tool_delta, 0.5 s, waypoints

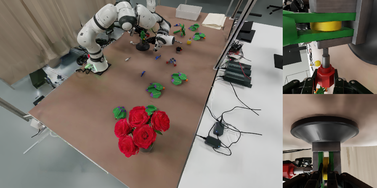R 14 776 1301, -74 33 59, -62 -1 -78, 12. L 49 771 1396, 85 41 -33, -33 91 26, 33. Camera 866, -2 80 60, 100 3 0

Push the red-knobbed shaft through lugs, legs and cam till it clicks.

R499499500500500500488 L504498499503502498467
